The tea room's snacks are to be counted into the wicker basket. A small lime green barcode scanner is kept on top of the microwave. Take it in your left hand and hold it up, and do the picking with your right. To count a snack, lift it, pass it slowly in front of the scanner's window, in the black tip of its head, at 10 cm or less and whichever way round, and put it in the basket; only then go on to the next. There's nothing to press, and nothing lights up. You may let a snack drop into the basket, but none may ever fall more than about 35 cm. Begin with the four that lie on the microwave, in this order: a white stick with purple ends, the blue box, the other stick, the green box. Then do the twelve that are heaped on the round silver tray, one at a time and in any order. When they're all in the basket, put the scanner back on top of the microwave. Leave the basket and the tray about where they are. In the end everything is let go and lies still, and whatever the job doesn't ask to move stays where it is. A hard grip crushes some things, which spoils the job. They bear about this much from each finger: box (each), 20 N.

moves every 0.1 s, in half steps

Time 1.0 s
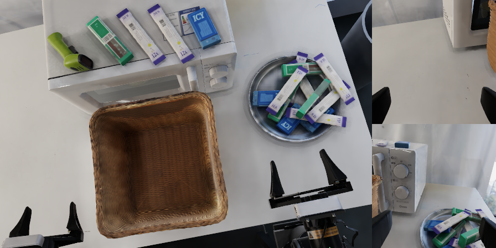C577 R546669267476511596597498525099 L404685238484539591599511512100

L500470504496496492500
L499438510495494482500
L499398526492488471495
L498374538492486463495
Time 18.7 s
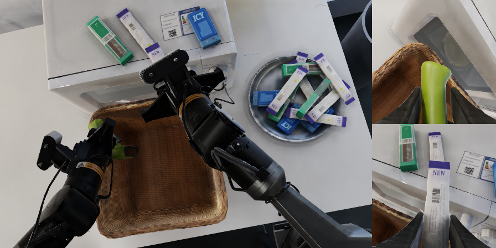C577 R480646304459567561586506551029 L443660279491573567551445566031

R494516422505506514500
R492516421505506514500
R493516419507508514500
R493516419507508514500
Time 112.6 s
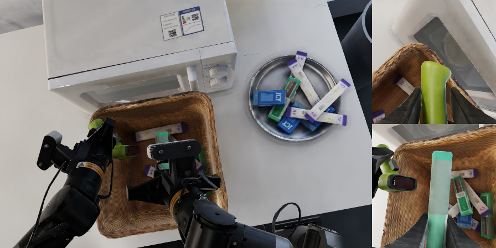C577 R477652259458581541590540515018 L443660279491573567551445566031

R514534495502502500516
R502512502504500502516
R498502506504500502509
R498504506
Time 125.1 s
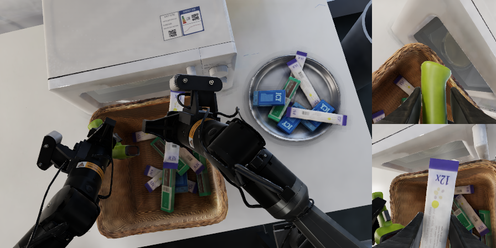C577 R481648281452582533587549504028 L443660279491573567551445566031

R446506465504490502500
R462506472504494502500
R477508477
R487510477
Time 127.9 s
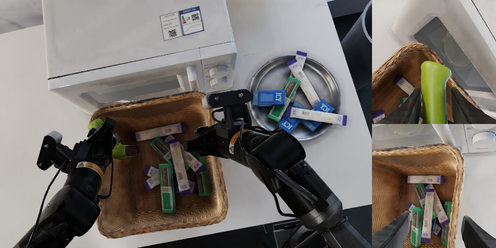C577 R500660278458586529591538518058 L443660279491573567551445566031

R572528534493486486500
R570534536493486486500
R568534536493486486500
R566538538493486486500
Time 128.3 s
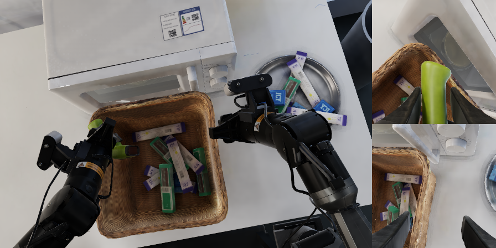C577 R514664286465590526593529524058 L443660279491573567551445566031

R566538538493486486500
R564536538493486488500
R564536540493486488500
R564536540495486490500
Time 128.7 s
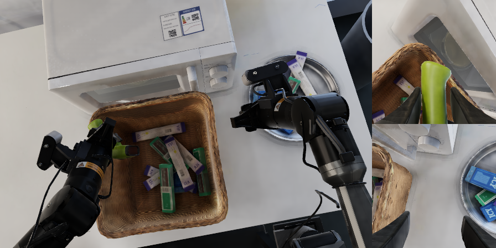C577 R526670293471593523593521530058 L443660279491573567551445566031

R564538540495486490500
R564540540495488488500
R564542542495488488500
R564542542497488488500
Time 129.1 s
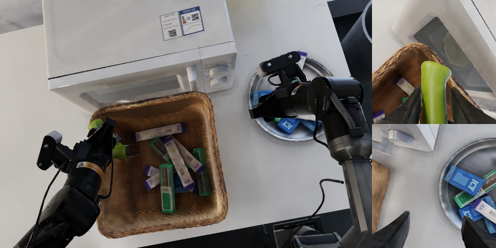C577 R536676299476595519592516535058 L443660279491573567551445566031

R568544544497488488500
R568544546499488486500
R568544546499488486500
R568544546499488486500
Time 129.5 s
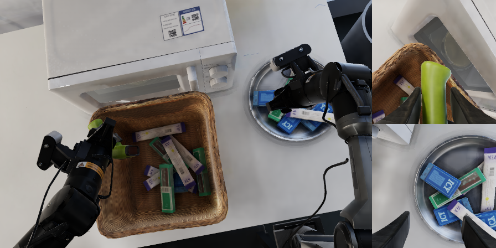C577 R547683305482597516591510541058 L443660279491573567551445566031

R569544548499488488500
R566542544499488488500
R546532533500492492500
R538526528500492494500
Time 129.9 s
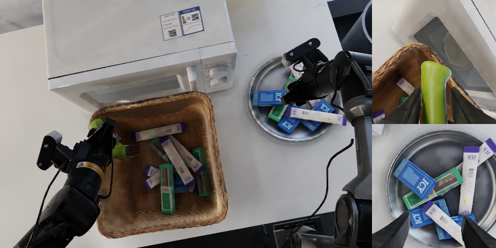C577 R556689311488598515589504546058 L443660279491573567551445566031

R535522526500494494500
R535522524498494494500
R531520520498496494500
R525518517
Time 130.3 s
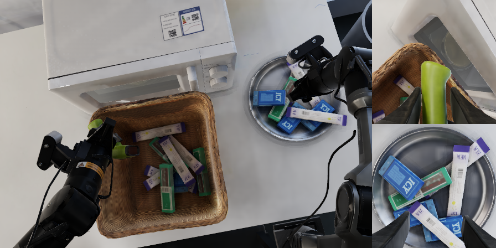C577 R561692314490598515587501549058 L443660279491573567551445566031

R521516515500498498500
R519514515500498498500
R519514515
R519514513498498498500
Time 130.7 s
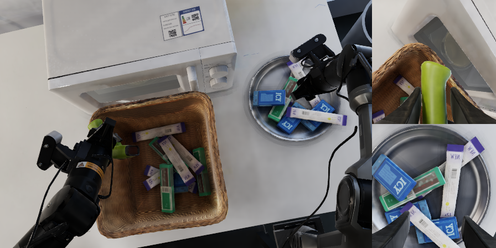C577 R563694316492599515587500550058 L443660279491573567551445566031

R519512513
R514510509
R510508507
R506506504
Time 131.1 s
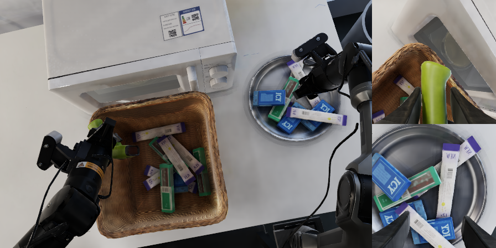C577 R565694317492599515586499550058 L443660279491573567551445566031

R506506502
R504504502
R504504502
R504504502
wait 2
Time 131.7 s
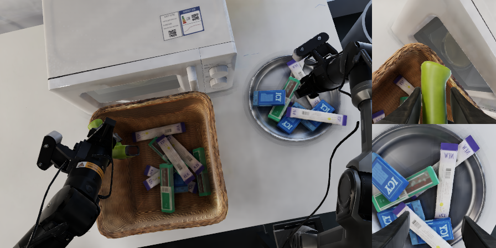C577 R565695317492599514586499550058 L443660279491573567551445566031

hold
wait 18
R500508492496486494495
R501514484493474488495
R499522476489462483494
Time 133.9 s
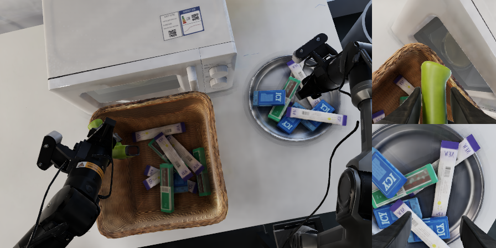C577 R566695317494599514584498554054 L443660279491573567551445566031

R500526470487456481494
R498532464485452481494
R498534462483452481495
R498534462483452481500
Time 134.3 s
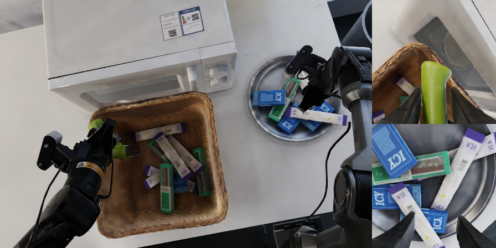C577 R567699313503600506565494576046 L443660279491573567551445566031

R498532464485452481500
R500530464485452481500
R500530466485452479500
R500530468487452479500
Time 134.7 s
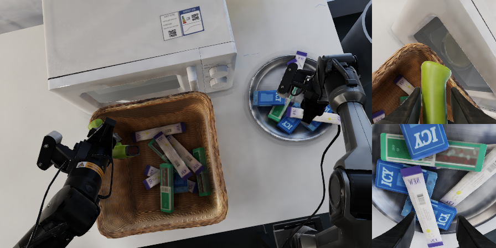C577 R567704307512599499543496590046 L443660279491573567551445566031

R500530470487452479500
R502536472489456481500
R503542476491460483500
R507548484495474490500
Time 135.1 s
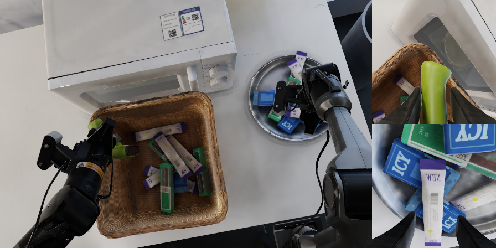C577 R567709302523597496521499598046 L443660279491573567551445566031

R506552492498486496500
R504546496500494498500
R504540496
R504526496500498500495
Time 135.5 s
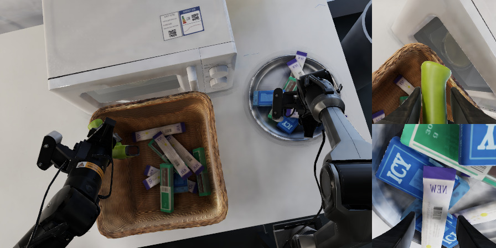C577 R568715302524597497515499599045 L443660279491573567551445566031

R502516496500500500495
R500508496500500500494
R500508494500500500494
R500506494500500500494
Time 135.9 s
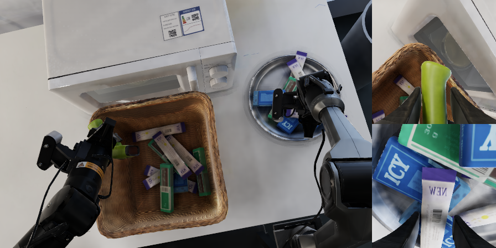C577 R568716302524597497515499599037 L443660279491573567551445566031

R500506494500500500494
R500504496500500500494
R500502498500500500494
R500502500500500500494
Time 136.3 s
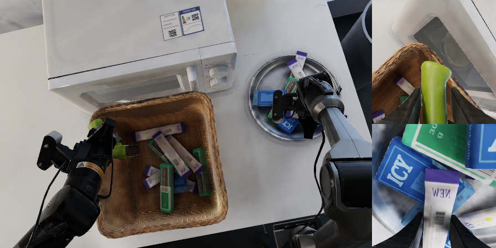C577 R568717301524597497515500599029 L443660279491573567551445566031

hold
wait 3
R498484502
R496468502
R494444502500500500495
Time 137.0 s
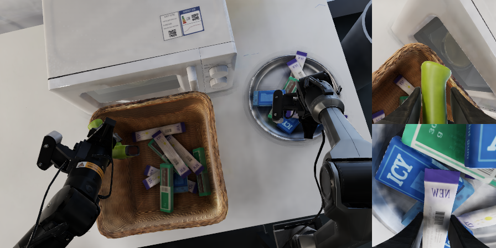C577 R568716301524597497515500599027 L443660279491573567551445566031

R492418504502500500507
R474394499506502508500
R458380492509504517500
R435380480514508529500
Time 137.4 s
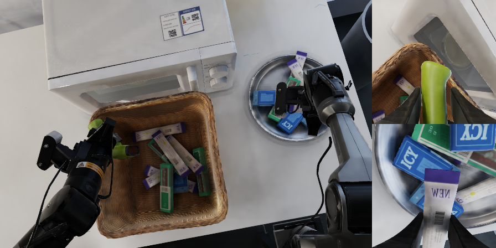C577 R566701301520598500518496598027 L443660279491573567551445566031

R415384471520508537500
R404388468524508543500
R400392466523508545500
R400396460521508547500
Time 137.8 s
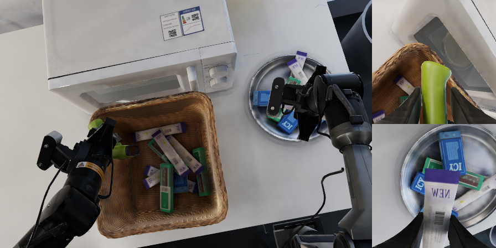C577 R554685299502599512525487596027 L443660279491573567551445566031

R400396458521508547500
R400396458521508545500
R400394458521510545500
R400394458521510547500
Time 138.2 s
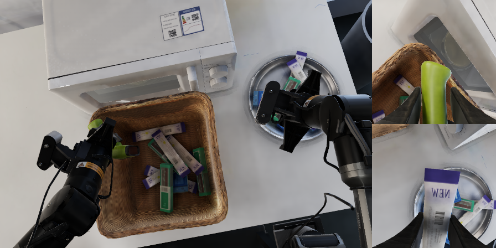C577 R540669293481595526534482592027 L443660279491573567551445566031

R400394458523510547500
R430426470514506533500
R459456482509502521500
R480478493503500510500
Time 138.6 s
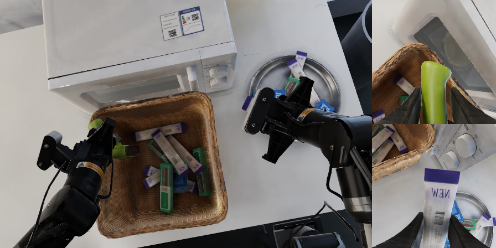C577 R529658289465587535541481589027 L443660279491573567551445566031

R488484495504498506500
R490484495504498504500
R490484495504498504500
R490486497
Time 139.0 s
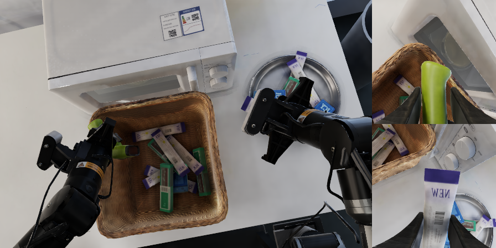C577 R528657288465587535542481589027 L443660279491573567551445566031

R494490498
R496492500
R498494500
hold
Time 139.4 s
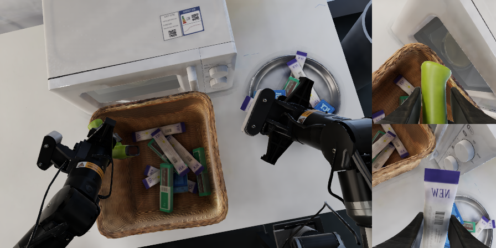C577 R528656288464586536542481589027 L443660279491573567551445566031

hold
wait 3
R470492498502500508500
R442484497501500514500
R422478496503502520500
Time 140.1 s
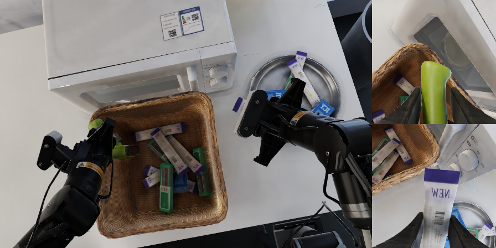C577 R522655287460584536541482589027 L443660279491573567551445566031

R416476499505504522500
R416476501505504522500
R416474501505504522500
R416474503505504522500
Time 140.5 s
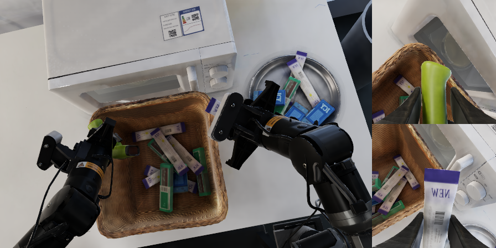C577 R508650286450578538544485589027 L443660279491573567551445566031

R414478503503506522500
R414482505503506522500
R414486503503506522500
R416486501505504520500
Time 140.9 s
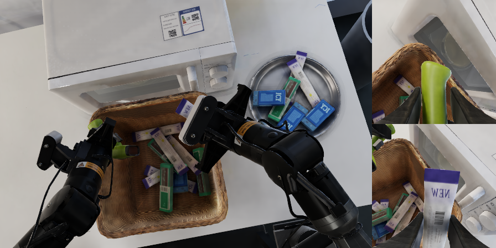C577 R493646284440570539546490588027 L443660279491573567551445566031

R418488499505504520500
R423492486505504522500
R427496474505504524500
R434504464505504524500
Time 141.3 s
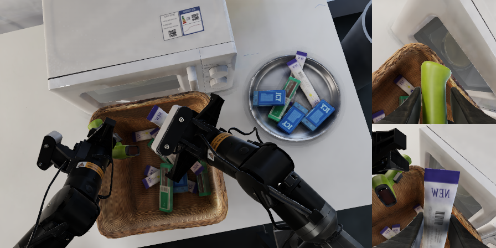C577 R479644279431560541548496588027 L443660279491573567551445566031

R454508465505504518500
R470504468505504514500
R485500473506504508500
R495500476506504504500
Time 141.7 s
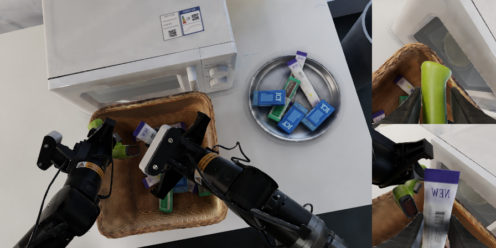C577 R474644273427554542549499587027 L443660279491573567551445566031

R501502478
R503502478
R503504478
R501502476
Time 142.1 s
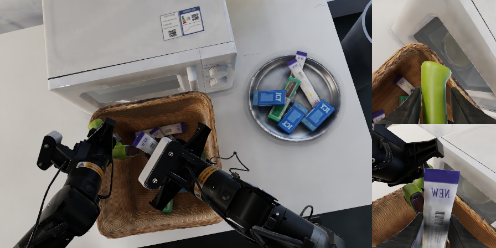C577 R474644268427553543550499586027 L443660279491573567551445566031

R501504476
R503506476
R517534477
R531562478
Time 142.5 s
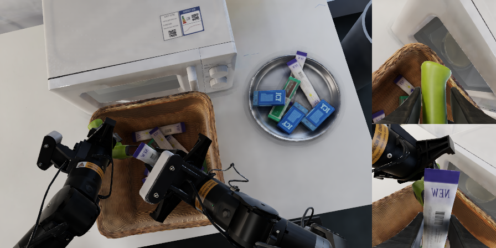C577 R475646263427553544551499586027 L443660279491573567551445566031

R531562484
R516536493504498498516
R504510498504498500516
R498500502504498500509
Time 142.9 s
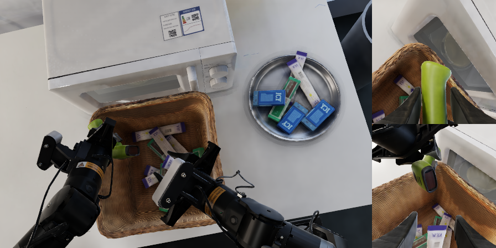C577 R478652262428554544551499586042 L443660279491573567551445566031

hold
hold
hold
R527506512498508500532
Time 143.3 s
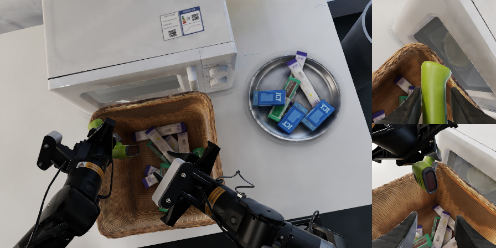C577 R478651262428553544551499586042 L443660279491573567551445566031

R557512521492518498532
R579514526486524497519
R588518529482528495500
R591522525480528495500
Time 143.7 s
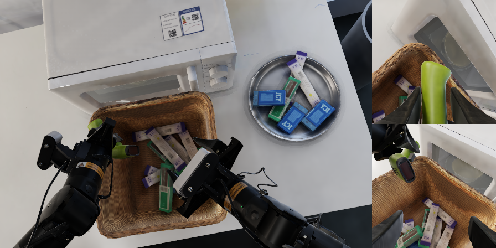C577 R489652266433555550562503579074 L443660279491573567551445566031

R589522525480528495500
R589524523478528495500
R589524523478528495500
R587522521478528497500
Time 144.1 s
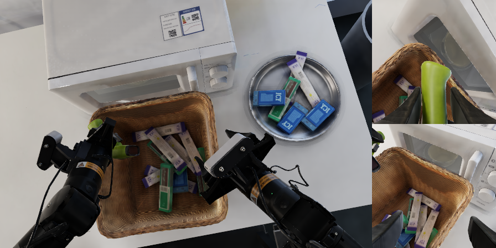C577 R502653271442560554573509568074 L443660279491573567551445566031

R587522519478526497500
R587522519478526497500
R583522517478524497500
R581520517478524497500
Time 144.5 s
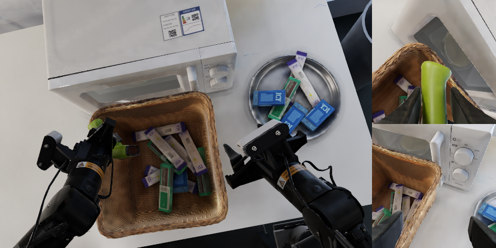C577 R518656276453568557584514552074 L443660279491573567551445566031

R581516519478524499500
R577512518480524499500
R575516520480526499500
R575520522480526501500
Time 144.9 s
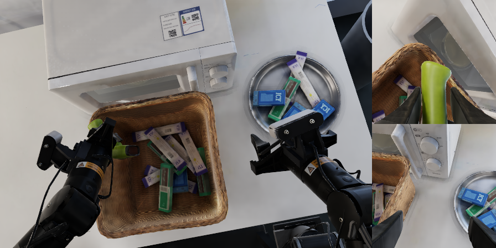C577 R532657280464573558592517536074 L443660279491573567551445566031

R569524524478524501500
R567532524478526501500
R567538526478528501500
R559536523480524501500
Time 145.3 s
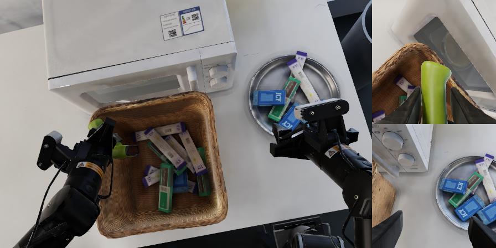C577 R544662284473578556596520519074 L443660279491573567551445566031

R559544525478526501500
R561550527476528501500
R557548525478528501500
R554552529480530499500
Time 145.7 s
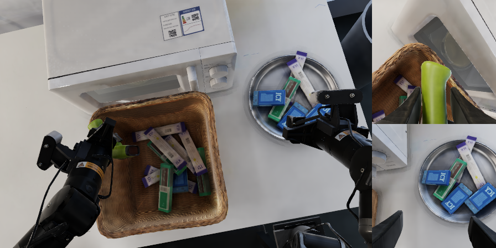C577 R552669288479584550598521505074 L443660279491573567551445566031

R554558531482532499500
R548554529484528499500
R546562529484528499500
R545570527482528499500
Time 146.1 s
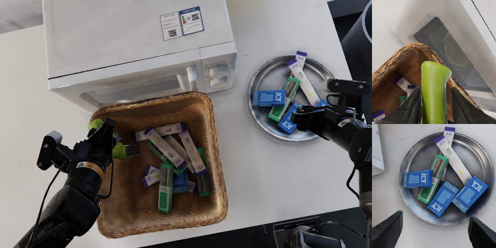C577 R560678293488589545597520487074 L443660279491573567551445566031

R541572526482528499500
R529552514486522499500
R524548509486518499500
R518544509488516499500
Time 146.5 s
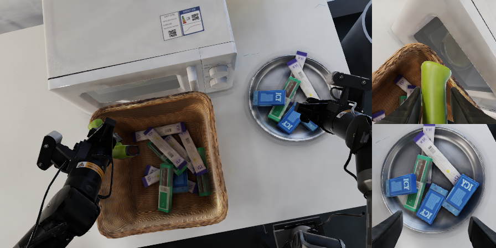C577 R564686297493591540595518474074 L443660279491573567551445566031

R516546509488514499500
R514540509490512501500
R512534507490510501500
R510530505492508500500
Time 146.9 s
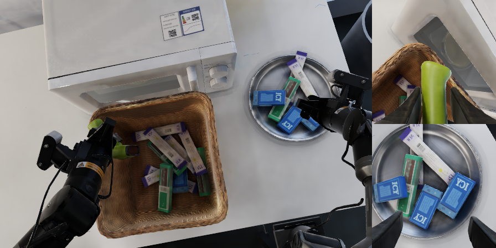C577 R566691298496593537593517468074 L443660279491573567551445566031

R510526505494508500500
R510522507494508500500
R508524504494506500500
R508522504494506500500
